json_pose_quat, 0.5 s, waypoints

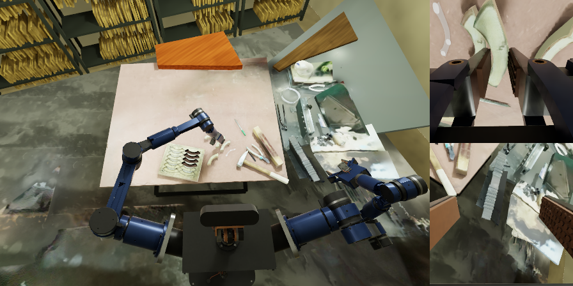R 244 -505 348, 59 -1 -81, 49 -80 36, 74. L 546 -7 72, 27 -20 -94, 61 79 0, 17. Camera -123 43 1332, 46 -1 -89, -4 -100 0
{"right": {"position": [0.244, -0.505, 0.348], "rotation": [0.102, 0.902, 0.304, 0.290], "gripper": 0.074}, "left": {"position": [0.546, -0.007, 0.072], "rotation": [0.161, 0.320, 0.932, -0.053], "gripper": 0.017}}

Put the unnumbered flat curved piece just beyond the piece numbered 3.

{"left": {"position": [0.563, -0.005, 0.074], "rotation": [0.162, 0.323, 0.931, -0.057], "gripper": 0.000}}
